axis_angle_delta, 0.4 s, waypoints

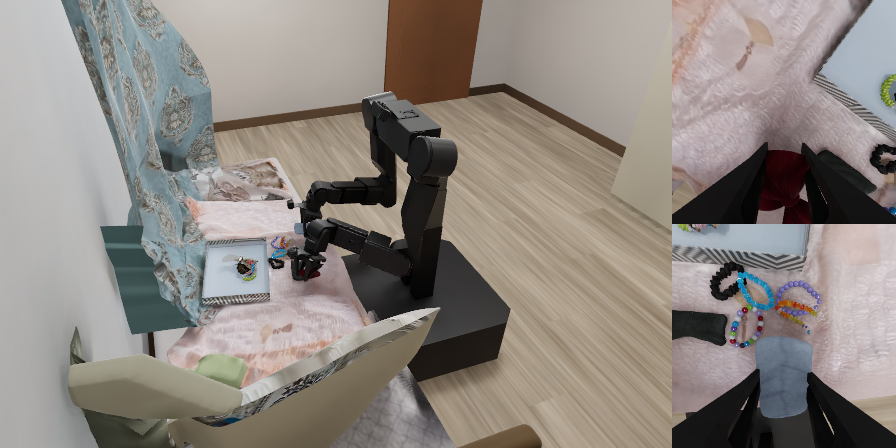R 432 -164 84, 36 -3 -93, -10 -100 0, 46. L 522 116 86, 42 19 -89, 43 -90 1, 37. Base. Camera 849 1422 1220, -27 -78 -56, -95 33 0

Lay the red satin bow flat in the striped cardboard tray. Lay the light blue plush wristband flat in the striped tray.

right position: 15.5 -0.9 2.3; rotation: -0.14 -0.55 -0.82 6.1; gripper: 4.1
left position: 11.6 -5.5 1.1; rotation: -0.03 -0.11 -0.99 26.9; gripper: 3.3
base: 0.0 0.0 0.0
